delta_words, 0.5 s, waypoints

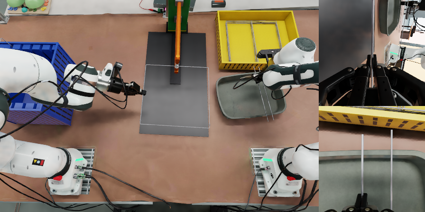R 501 942 467, -2 100 9, 100 1 6, 4. L -107 868 375, 88 47 -8, 47 -88 -3, 6. Camera 1041, -3 94 33, 100 3 0

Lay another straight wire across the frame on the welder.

R left 91 up 96 near 23 tipnear 1 cw 3 tipright 1 close 4 L right 0 close 6
